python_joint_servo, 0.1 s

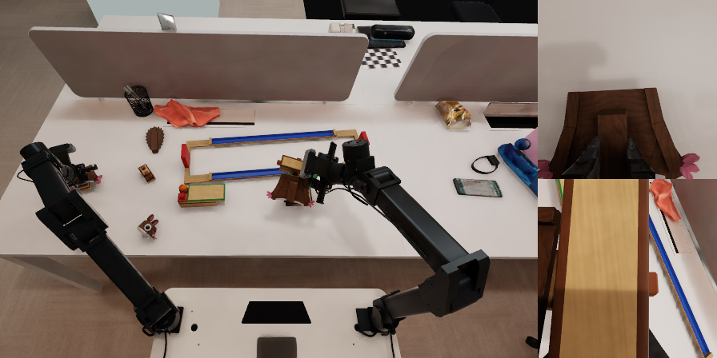R joints 20 86 73 -27 -27 -53, 374 -84 217, 47 66 -59, 88 -25 41, 31. L joints 46 138 124 -47 12 21, 442 684 61, 47 18 -87, 35 -94 -1, 22. Camera -93 41 915, 53 -2 -85, 0 -100 2
right.servo_j([0.355, 1.507, 1.273, -0.473, -0.470, -0.929])
right.gripper.move(0.031)
left.servo_j([0.807, 2.417, 2.169, -0.819, 0.214, 0.369])
left.gripper.move(0.022)

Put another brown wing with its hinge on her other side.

right.servo_j([0.345, 1.507, 1.293, -0.525, -0.467, -1.101])
right.gripper.move(0.000)
left.servo_j([0.784, 2.395, 2.231, -0.900, 0.232, 0.401])
left.gripper.move(0.000)
